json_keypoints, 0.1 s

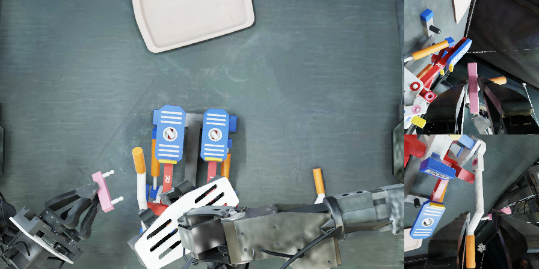R -82 63 209, 0 45 -89, -52 76 39, 27. L -62 159 174, 75 -60 -27, 47 20 86, 11. Camera 3 6 871, 3 -2 -100, 0 -100 2
{"right": {"points": [-82.3, 8.9, 316.0, -69.7, 45.7, 200.1, -94.1, 81.2, 218.1]}, "left": {"points": [-152.2, 231.5, 206.4, -54.8, 162.1, 187.9, -69.2, 155.9, 161.1]}}

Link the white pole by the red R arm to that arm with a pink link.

{"right": {"points": [-82.3, 7.1, 319.7, -69.5, 44.2, 203.9, -94.5, 80.2, 222.4]}, "left": {"points": [-154.6, 242.9, 180.2, -66.9, 160.9, 170.7, -73.5, 158.5, 152.0]}}
